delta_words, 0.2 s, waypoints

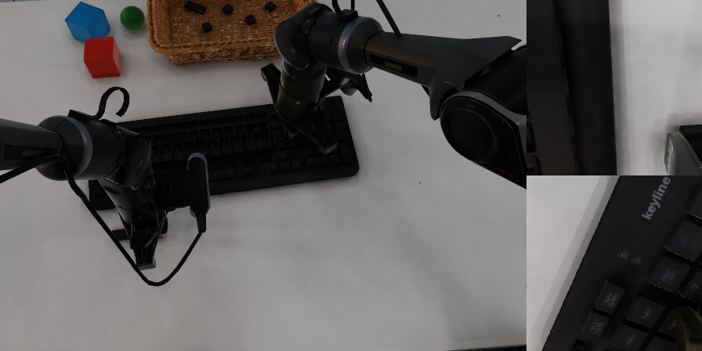R 51 650 394, 0 100 1, 54 1 -84, 3. L -160 666 241, -1 100 -2, 15 -2 -99, 17. Camera 684, 0 90 44, 100 0 0

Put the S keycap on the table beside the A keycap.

R right 1 down 29 tipaway 0 open 1 L left 4 up 23 away 15 tipaway 0 open 14
